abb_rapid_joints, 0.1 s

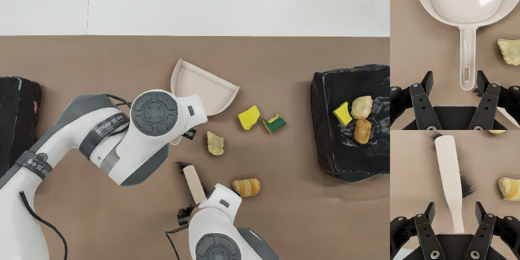R joints 43 -1 3 -129 -3 130 38, 368 -22 115, 7 0 -100, 21 -98 1, 67. L joints 0 26 -41 -93 21 117 -17, 596 67 145, 8 -2 -100, -44 -90 -2, 67. Camera 496 25 856, 12 -4 -99, -1 -100 3
T_ROB_R: MoveAbsJ [42.6,-1.3,3.3,-128.6,-3.4,130.4,37.9], vmax, fine, tool0;
T_ROB_R: g_MoveTo 67.2;
T_ROB_L: MoveAbsJ [-0.5,26.1,-40.7,-92.7,21.4,117.4,-16.7], vmax, fine, tool0;
T_ROB_L: g_MoveTo 67.4;

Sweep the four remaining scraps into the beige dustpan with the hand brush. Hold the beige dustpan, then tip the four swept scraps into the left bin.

T_ROB_R: MoveAbsJ [42.8,-3.8,3.7,-131.1,-0.9,129.1,33.5], vmax, fine, tool0;
T_ROB_R: g_MoveTo 67.5;
T_ROB_L: MoveAbsJ [-3.4,31.1,-39.7,-88.0,22.6,117.2,-18.0], vmax, fine, tool0;
T_ROB_L: g_MoveTo 67.8;
